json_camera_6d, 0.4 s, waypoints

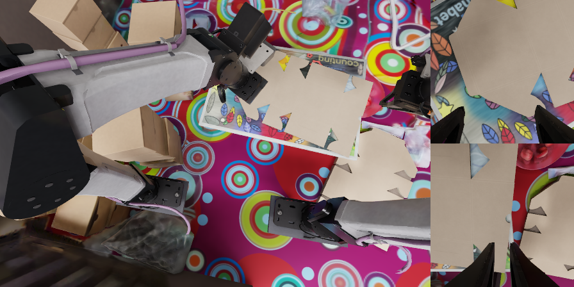R 440 -101 455, 3 5 100, 93 36 -5, 15. L 86 -169 502, 40 -14 91, 71 67 -21, 68. Camera 756, -8 -20 -98
{"right": {"position": [0.440, -0.101, 0.455], "rotation": [0.361, -0.932, 0.035, 0.932, 0.359, -0.049], "gripper": 0.015}, "left": {"position": [0.086, -0.169, 0.502], "rotation": [0.577, -0.731, -0.365, 0.714, 0.668, -0.210], "gripper": 0.068}}

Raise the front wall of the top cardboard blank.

{"right": {"position": [0.468, -0.102, 0.507], "rotation": [0.414, -0.904, 0.108, 0.910, 0.414, -0.021], "gripper": 0.000}, "left": {"position": [0.196, -0.184, 0.540], "rotation": [0.644, -0.581, -0.498, 0.554, 0.803, -0.220], "gripper": 0.063}}
